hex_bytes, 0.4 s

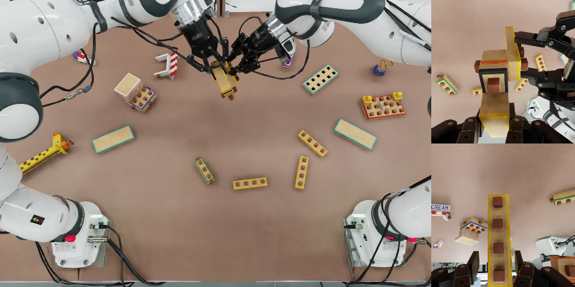R 38 770 567, -72 65 -24, 27 -5 -96, 50. L 2 721 507, 45 78 -43, 89 -36 27, 32. Camera 1038, -1 94 35, 100 1 0

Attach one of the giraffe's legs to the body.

7FD8017CB80080080071A7FD8017FE800800801FF2
